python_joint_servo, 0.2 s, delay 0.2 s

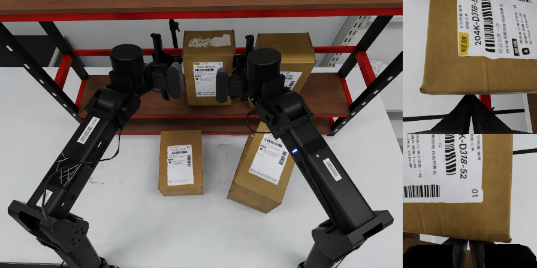R joints 27 107 117 -27 12 -83, 527 -89 318, 91 24 -33, 34 0 94, 0. L joints -19 109 111 -17 16 84, 528 59 319, 77 -57 -28, -34 1 -94, 0. Camera 66 -15 795, 45 3 -89, 1 -100 -3
right.servo_j([0.476, 1.871, 2.049, -0.472, 0.212, -1.453])
right.gripper.move(0.000)
left.servo_j([-0.326, 1.901, 1.930, -0.303, 0.272, 1.459])
left.gripper.move(0.000)

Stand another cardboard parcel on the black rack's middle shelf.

right.servo_j([0.466, 1.770, 1.913, -0.443, 0.183, -1.460])
left.servo_j([-0.318, 1.805, 1.703, -0.135, 0.273, 1.475])
left.gripper.move(0.073)
